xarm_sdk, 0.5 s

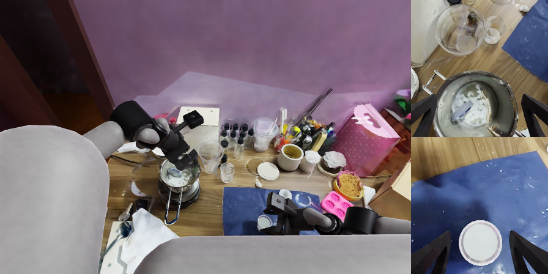R 314 -124 58, 24 66 -71, 94 -34 1, 59. L 459 116 210, 28 -42 -86, -83 -56 0, 89. Base. Camera 63 59 685, 70 0 -71, -1 -100 -1
right.set_servo_cartesian([313.6, -123.8, 58.2, 179.5, -44.5, 70.5])
right.set_gripper_position(559)
left.set_servo_cartesian([459.5, 115.6, 210.3, 179.9, -30.2, -56.2])
left.set_gripper_position(842)
base.move(0.0, 0.0, 0.0)

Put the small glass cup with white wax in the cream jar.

right.set_servo_cartesian([314.1, -123.0, 56.7, 179.4, -44.2, 70.5])
right.set_gripper_position(0)
left.set_servo_cartesian([459.4, 115.4, 210.4, 179.9, -30.2, -56.2])
